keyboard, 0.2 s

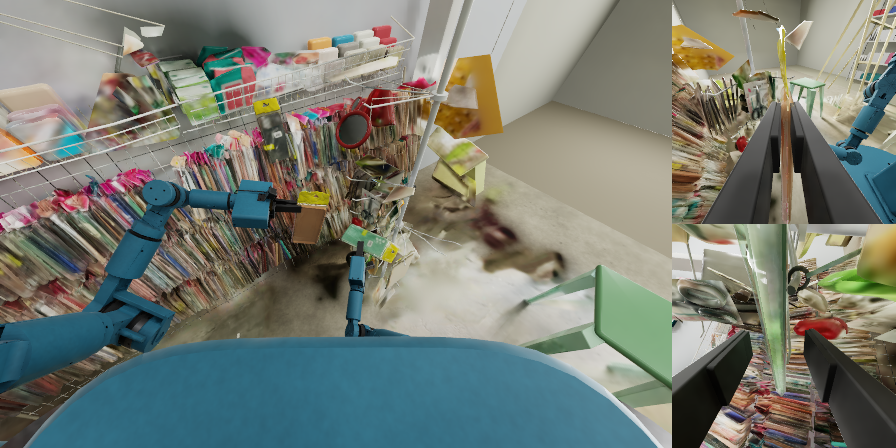R 92 724 493, 16 -11 98, 14 99 9, 43. L -111 454 446, 97 21 8, 9 0 -100, 7. Base. Camera 1268, 0 76 65, 100 0 0

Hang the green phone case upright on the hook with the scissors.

R> f1 w2 x1 L> x7
